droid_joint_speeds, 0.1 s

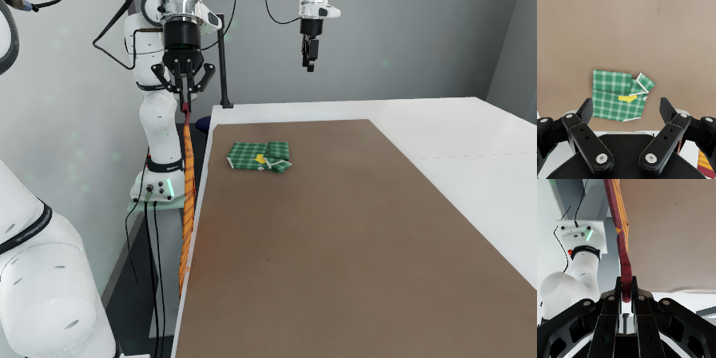R joints 28 -17 33 -101 -5 65 -34, 178 -88 376, 0 -42 -91, 100 3 -1, 12. L joints -1 -5 -2 -95 -1 89 0, 526 411 342, -4 -1 -100, 1 -100 1, 88. Camera 297 -800 595, 7 87 -49, 100 -8 0

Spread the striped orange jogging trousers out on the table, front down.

[-0.10, 0.15, -0.12, 0.07, -0.07, 0.17, -0.13, 1.00, 0.00, 0.00, 0.00, 0.00, 0.00, 0.00, 0.00, 0.00]
